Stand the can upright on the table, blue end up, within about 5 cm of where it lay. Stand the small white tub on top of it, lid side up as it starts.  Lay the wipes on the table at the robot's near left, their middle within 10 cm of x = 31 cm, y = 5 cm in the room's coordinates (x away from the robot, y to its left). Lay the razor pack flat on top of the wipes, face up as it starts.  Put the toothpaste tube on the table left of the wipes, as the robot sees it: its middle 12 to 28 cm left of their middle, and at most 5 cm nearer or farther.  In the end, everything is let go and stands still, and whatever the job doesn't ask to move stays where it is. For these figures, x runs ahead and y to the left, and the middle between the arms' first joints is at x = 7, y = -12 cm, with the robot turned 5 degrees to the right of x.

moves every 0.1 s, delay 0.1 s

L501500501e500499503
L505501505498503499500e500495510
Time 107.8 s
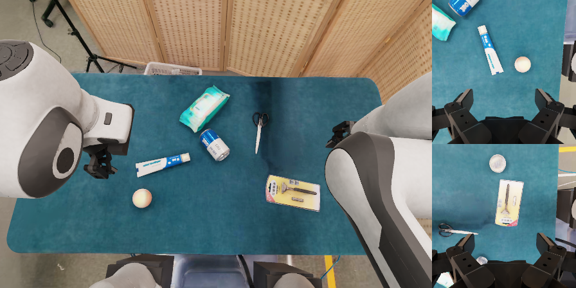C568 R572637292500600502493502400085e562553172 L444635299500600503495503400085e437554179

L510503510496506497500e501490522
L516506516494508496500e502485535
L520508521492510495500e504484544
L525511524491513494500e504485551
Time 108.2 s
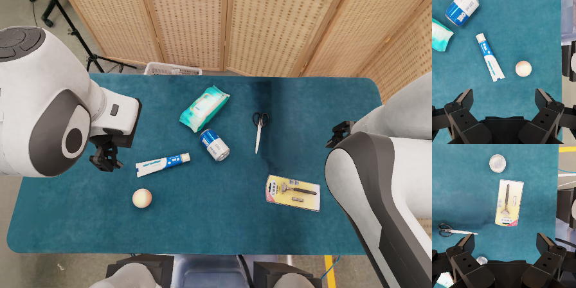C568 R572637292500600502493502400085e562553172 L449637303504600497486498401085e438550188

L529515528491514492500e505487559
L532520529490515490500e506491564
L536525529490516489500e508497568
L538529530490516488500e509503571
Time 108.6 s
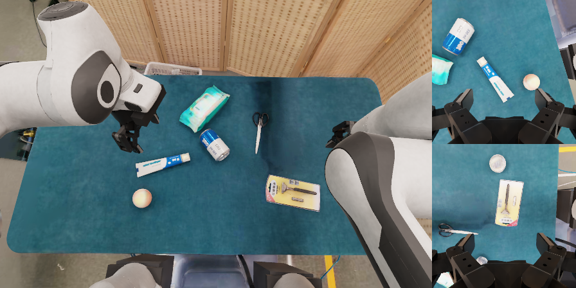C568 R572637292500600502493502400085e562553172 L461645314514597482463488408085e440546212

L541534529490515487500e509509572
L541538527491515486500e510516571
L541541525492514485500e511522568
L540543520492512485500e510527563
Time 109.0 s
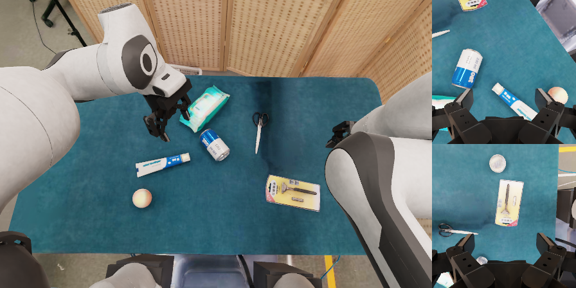C568 R572637292500600502493502400085e562553172 L478661325526590464440486421085e444551241

L538543516492511485500e510531557
L535542514494510485500e510533551
L531539511495508487500e509533543
L526534507496507489500e508530534
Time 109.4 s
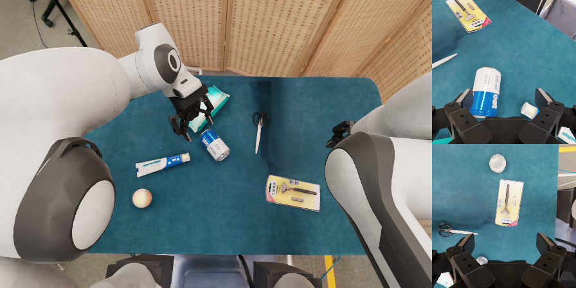C568 R572637292500600502493502400085e562553172 L493680331538578450426493433085e448563264

L522527504497505490500e506526526
L516520503498503493500e505519518
L509511501499502496500e502511510
L504502501e501504504
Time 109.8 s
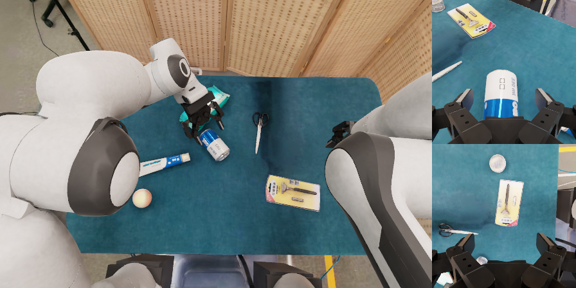C568 R572637292500600502493502400085e562553172 L501691332543571445422499438085e450572274

L501498501
hold
hold
hold
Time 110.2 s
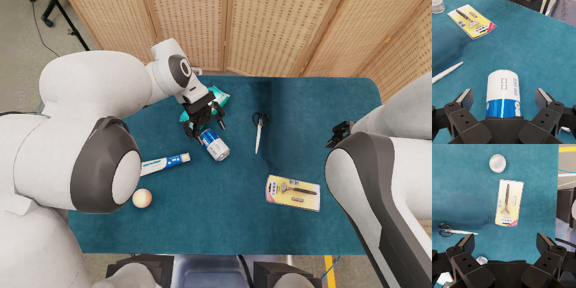C568 R572637292500600502493502400085e562553172 L502691332543571444421500438085e450574275

hold
L501512500
L501523500
L501533501
L502530501
L501515502
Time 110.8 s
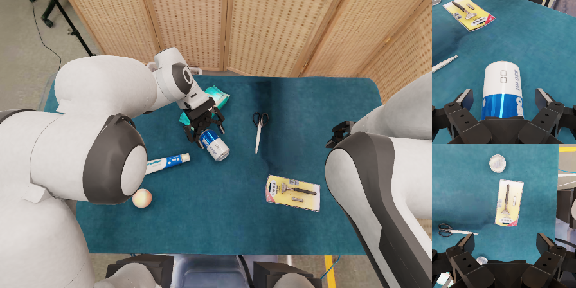C568 R572637292500600502493502400085e562553172 L502701332543571444421500439085e451578278

L501512502
L501513502
L500515500
L501509500500500500460
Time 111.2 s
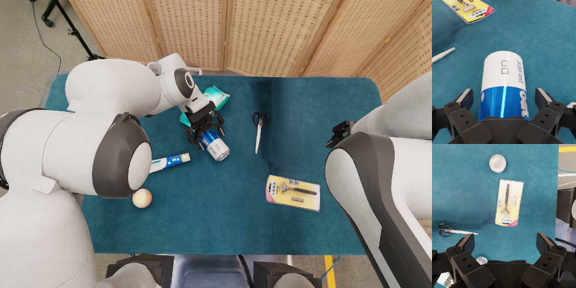C568 R572637292500600502493502400085e562553172 L502707332543571444421500439085e452581281

L501502502500500500460
L500500502500500500460
L500502500500500500460
L500501500500500500460
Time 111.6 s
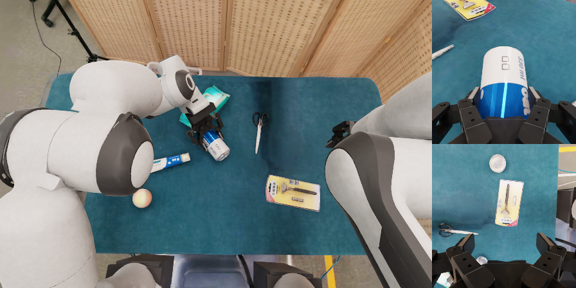C568 R572637292500600502493502400085e562553172 L502708332543571444421500439062e452582282

L500502500500500500460
L500498500500500500460
L500494500
L500487500
L500481499
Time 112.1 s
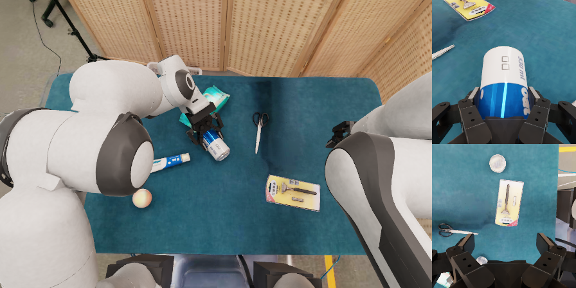C568 R572637292500600502493502400085e562553172 L502707332543571444421500439062e452582281

L499486499
L498495499
L499501499
hold
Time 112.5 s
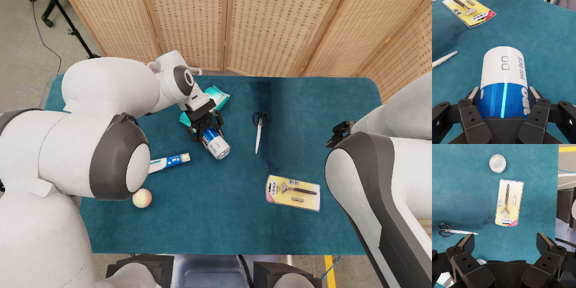C568 R572637292500600502493502400085e562553172 L502703332544571444421500439062e452579280

hold
hold
hold
L499498500504499503490
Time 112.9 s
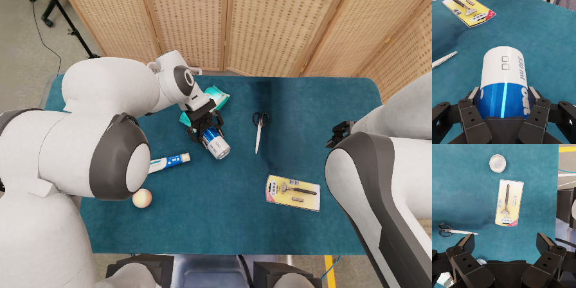C568 R572637292500600502493502400085e562553172 L502703332543571444421500439062e452579279

L499496500507499506490
L501493498512500510490
L501493497514501511490
L500495498516500512490
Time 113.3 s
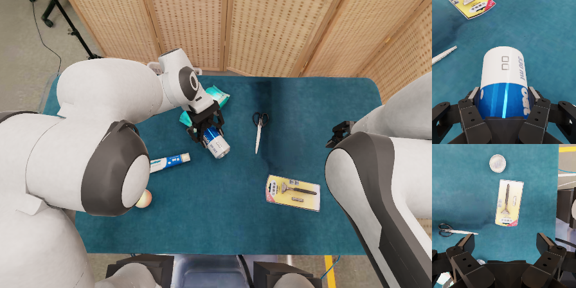C568 R572637292500600502493502400085e562553172 L502701333536581454421500439062e454573274

L498496498515499512490
L498497499515500512490
L500496499515500512490
L500496499515500512490
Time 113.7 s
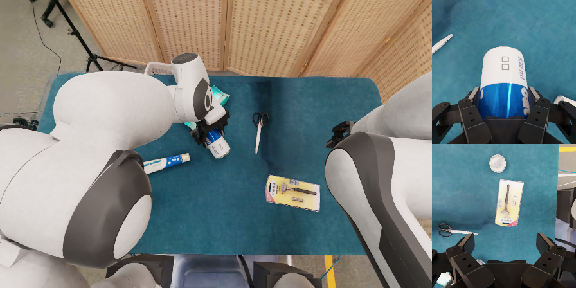C568 R572637292500600502493502400085e562553172 L502699332521594473421500439062e458564263

L498496499515500512490
L498497499515500512490
L498497499516500512490
L500497499516499512490
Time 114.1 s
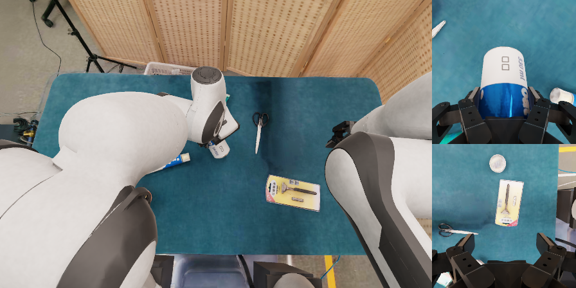C568 R572637292500600502493502400085e562553172 L502697332504600494421499439062e462559254

L499497499516499512490
L499497501516500512490
L499497501516500512490
L500497500515500511490
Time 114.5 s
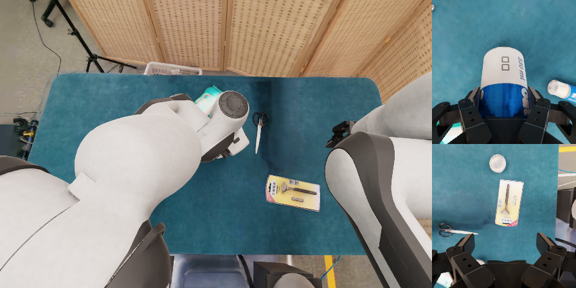C568 R572637292500600502493502400085e562553172 L503696331486598517421499438062e467558248

L501497500516500511490
L500500501516500512490
L500501500516500512490
L501502501516500512490
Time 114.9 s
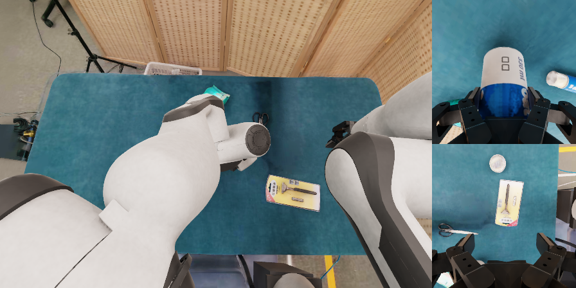C568 R572637292500600502493502400085e562553172 L503696331470588537422500438062e473558243

L500501503516501512490
L500502504513501510490
L501502503510500507490
L499503504505500504490
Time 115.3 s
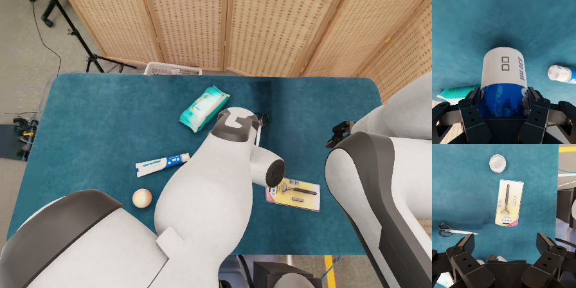C568 R572637292500600502493502400085e562553172 L503697331458573553421500438062e482562239

L499505503
L500505502
L501504502
L501502502501500500523
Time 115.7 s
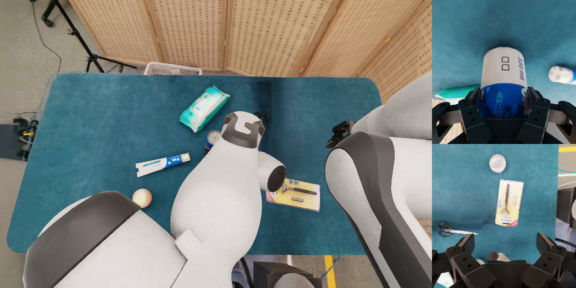C568 R572637292500600502493502400085e562553172 L502699331456571555421499438062e485564239

L501501502501500500523
L501500501500501500523
L501500501500501500516
L502492498500500500507
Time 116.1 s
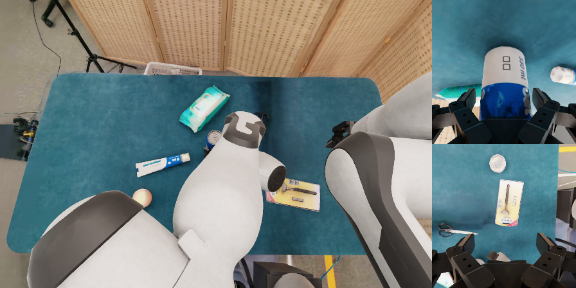C568 R572637292500600502493502400085e562553172 L503699331456570556421500438082e485564239

L504484495
L507470489
L509464485
L510458484499501500477
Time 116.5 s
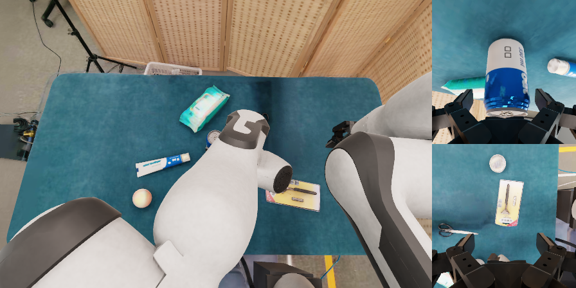C568 R572637292500600502493502400085e562553172 L505690329456570556422501438085e480560236

L510457484499500500477
L509457483499500501481
L510457483499500501490
L510463485
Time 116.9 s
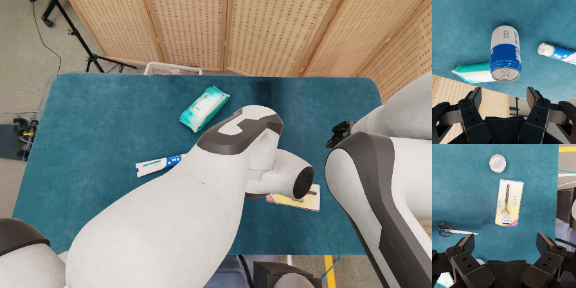C568 R572637292500600502493502400085e562553172 L510671323457571556421500438062e466552230

L508468488
L504485494
L502497497
L500504500
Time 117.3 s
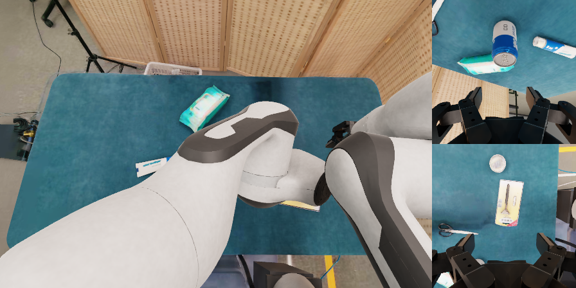C568 R572637292500600502493502400085e562553172 L513660319456571556421500438062e458549228

L500503500
L501502500
L501502500
L501502500
L501502500
L501502500
hold
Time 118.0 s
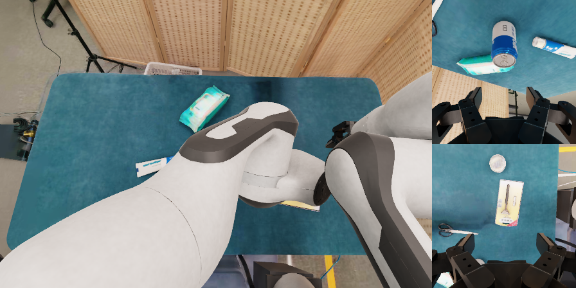C568 R572637292500600502493502400085e562553172 L512661319456571556421500438062e459549228

hold
hold
L498502500e500500500
L491507501499496498500e500500502
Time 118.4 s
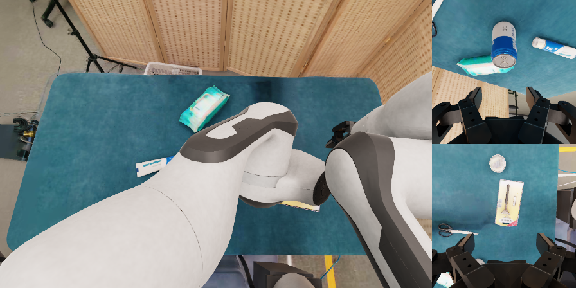C568 R572637292500600502493502400085e562553172 L512661319456571555421500438062e459549228

L482515503497492496500e500501505
L474522505495489495500e500501508
L468526504494485493500e500502510
L464529501494482492500e499502511
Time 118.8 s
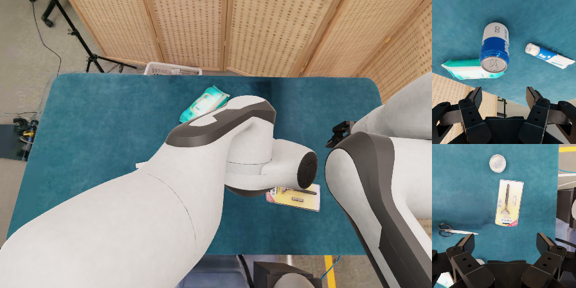C568 R572637292500600502493502400085e562553172 L504668320454576545431501428062e459549230

L462531500494480491500e497502513
L460533499495478490500e496503515
L459533498495477489500e494503516
L459531496496476489500e492503515
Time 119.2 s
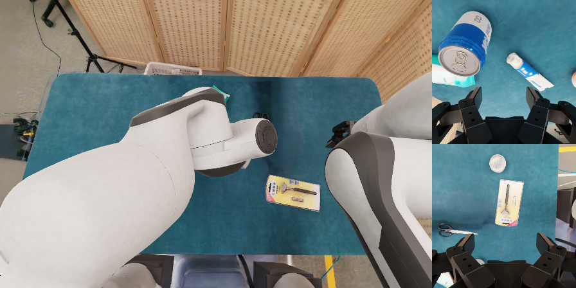C568 R572637292500600502493502400085e562553172 L486681321454586524458502409062e458550236

L462529495496475489500e491503515
L465527494497476489500e490503515
L469524494498477490500e489503514
L471520493499478492500e488502511
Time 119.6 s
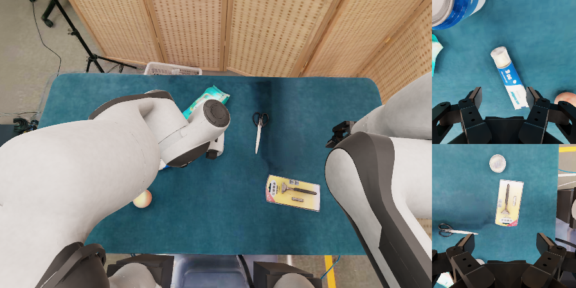C568 R572637292500600502493502400085e562553172 L469693319464593503495502400062e454552242

L477516494499481493500e489502510
L482513495500485494500e490502508
L487509496500489495500e492501505
L493505496500493497500e496500502
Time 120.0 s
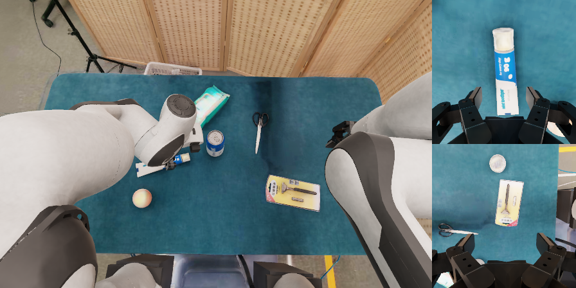C568 R572637292500600502493502400085e562553172 L459700317473596494522500402062e449552246

L500502498e499500501
L503500499
hold
hold
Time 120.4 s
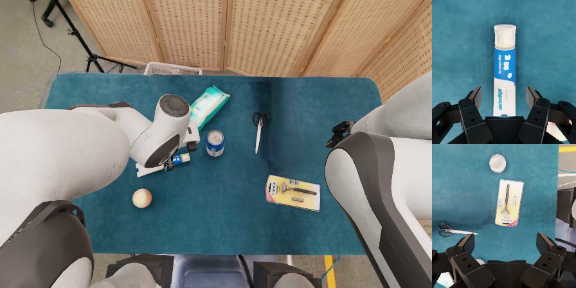C568 R572637292500600502493502400085e562553172 L458700316475597493526500403062e449553247

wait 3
L500512499
L501523499
L502528500
L502523502
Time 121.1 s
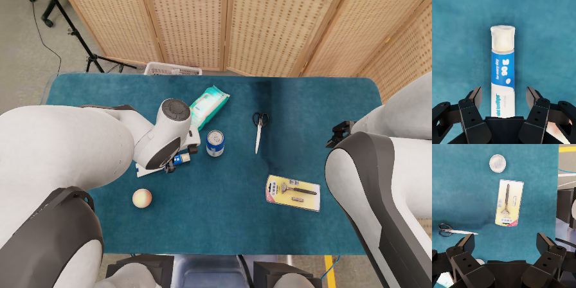C568 R572637292500600502493502400085e562553172 L459706315475597493526499403062e450555251

L501510503501501501460
L501504501501501501460
L500501501500500500460
L499501501500500500460
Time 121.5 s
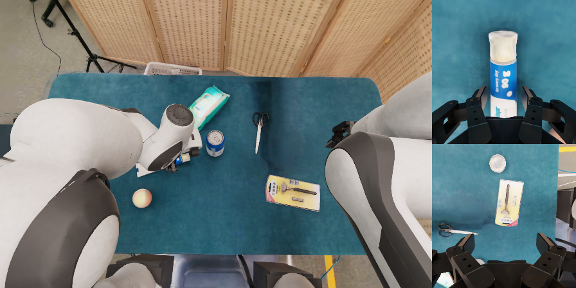C568 R572637292500600502493502400085e562553172 L459711316475596493525500403044e451557255

L499501501500500500461
L500501500500501500464
L500495500500501500464
L500489500500500500464
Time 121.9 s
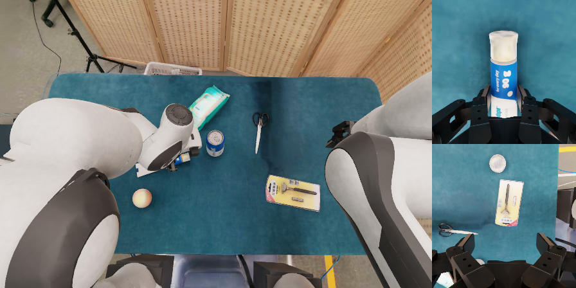C568 R572637292500600502493502400085e562553172 L459711316475597493525500403036e451557255

L499480499
L499474498
L500484498
L500495499
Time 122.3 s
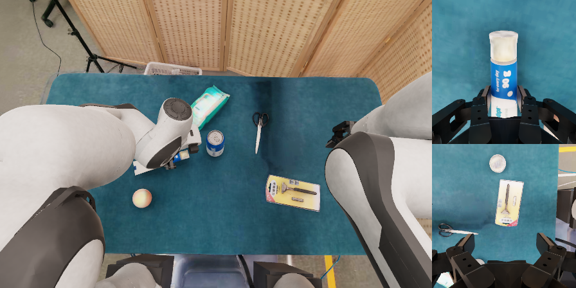C568 R572637292500600502493502400085e562553172 L459703316475596493526500403036e450554250

L501503499
hold
hold
hold
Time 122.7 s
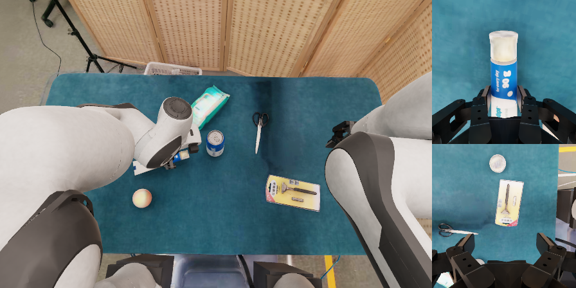C568 R572637292500600502493502400085e562553172 L459703316475596493525500403036e449554249

L492498498500495500490e496498497
L471493493501481499490e488495491
L445487484501464499490e477490482
L427482473501451499490e471487472
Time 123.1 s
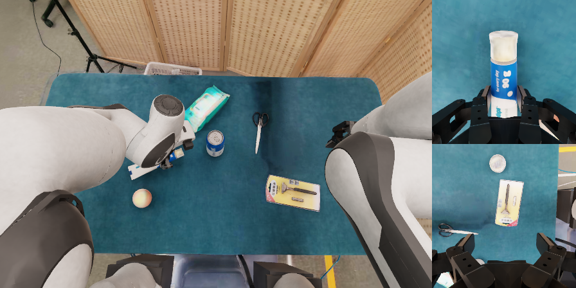C568 R572637292500600502493502400085e562553172 L451702314477597489546500411036e446552247

L425482462501443500490e474487465
L434483454500441500490e481488461
L446485450499443499490e489491460
L459487454499449499490e496493464
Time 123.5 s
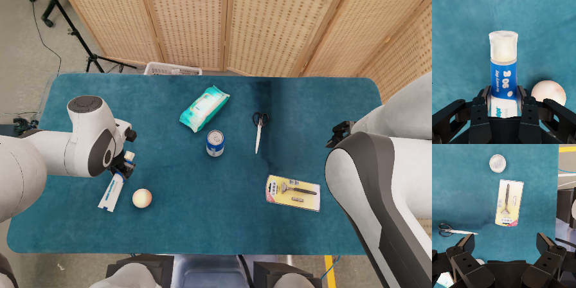C568 R572637292500600502493502400085e562553172 L421694298494597476598501478036e437548233

L472491464499460499490e501496472
L486496478499477500490e503498484
L498499493500492500490e502499495
L503500501
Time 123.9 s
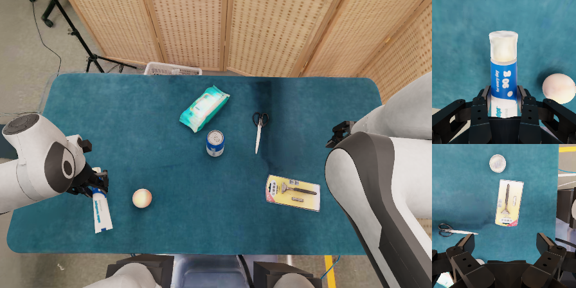C568 R572637292500600502493502400085e562553172 L410691284507596475596500527036e436546223

hold
hold
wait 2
L499513500
L500527500
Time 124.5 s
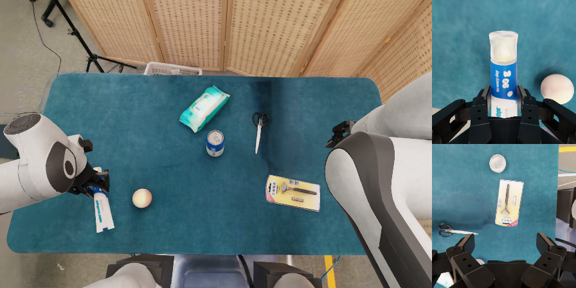C568 R572637292500600502493502400085e562553172 L411692285507597475596500528036e436546224

L500538499
L499537500
L498529501
L498525501
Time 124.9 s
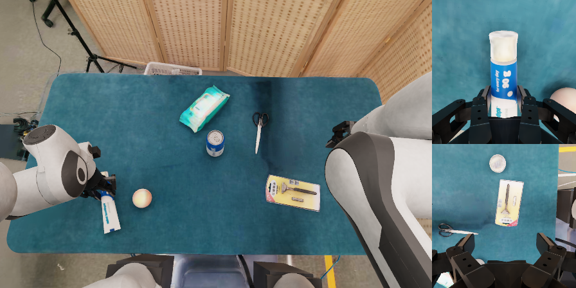C568 R572637292500600502493502400085e562553172 L411705284508597475596500528036e431549237

L499516501
L499508501
L499501501500500500526
L499501500500500500526
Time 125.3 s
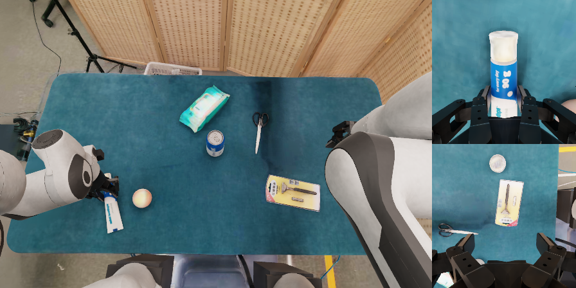C568 R572637292500600502493502400085e562553172 L411711285508597475596500528036e428551243

L499501500500500500526
L500501500500501500519
L500494500500501500510
L500488500
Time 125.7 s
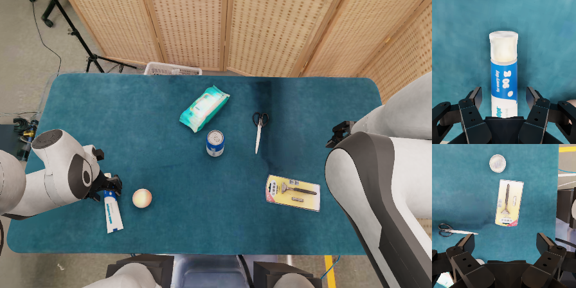C568 R572637292500600502493502400085e562553172 L411711285508597475596500528062e428551242

L500477499499500500523
L501472498499500500523
L501471498500500500519
L502473498500500500510
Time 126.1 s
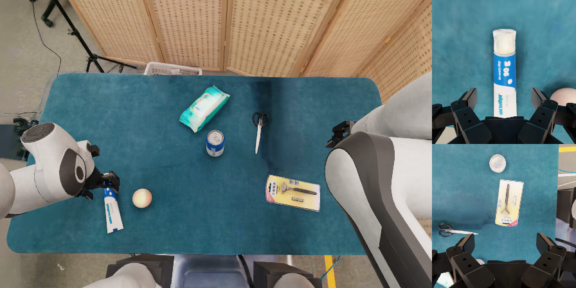C568 R572637292500600502493502400085e562553172 L410701285507597475596500528079e432548234

L502486498
L501497499
L501504500
L500502501
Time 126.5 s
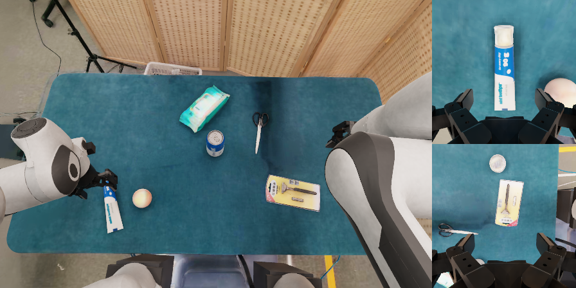C568 R572637292500600502493502400085e562553172 L411696284507597475596500528085e434546227

hold
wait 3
R501500502e501499502
R502501509500500497500e504496509
R505501519500499493500e507491521
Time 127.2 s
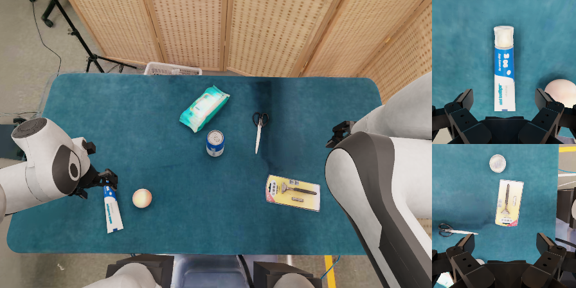C568 R572636292500600502493502400085e562553174 L411696285507597475596500528085e434547228

R505503530499498490500e511487534
R505505539500498488500e511485544
R503507549501497486500e510486551
R498509557503496484500e506489558
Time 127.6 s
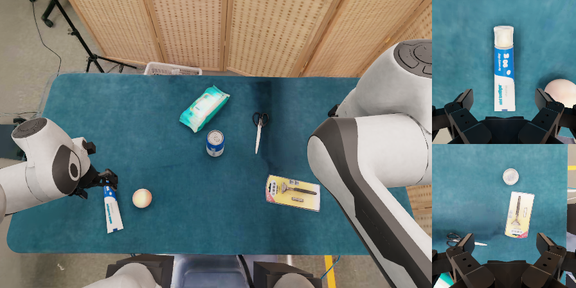C568 R574638305516599502497503400085e565548187 L411696285507597475596500528085e434547228

R491513564505494483500e501492565
R484517569507492482500e494498568
R474523572508491483500e487504571
R464528573509489483500e479511572
